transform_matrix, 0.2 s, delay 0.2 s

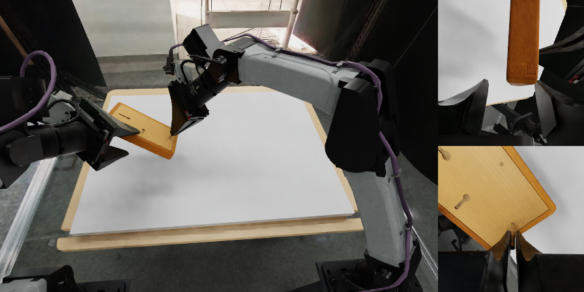R 345 108 146, -1 72 -69, 57 -56 -60, 6. L 289 210 173, 66 -44 -60, 33 -55 77, 60. Camera -42 44 574, 61 -8 -79, -8 -100 4
right matrix: 0.823 0.568 -0.008 0.345 0.397 -0.565 0.724 0.108 0.407 -0.599 -0.690 0.146; gripper: 0.006
left matrix: 0.671 0.328 0.665 0.289 0.707 -0.552 -0.442 0.210 0.222 0.766 -0.603 0.173; gripper: 0.060

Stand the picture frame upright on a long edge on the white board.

right matrix: 0.823 0.568 -0.007 0.345 0.396 -0.565 0.724 0.108 0.407 -0.599 -0.690 0.146; gripper: 0.000
left matrix: 0.664 0.310 0.680 0.315 0.713 -0.538 -0.451 0.208 0.226 0.784 -0.578 0.166
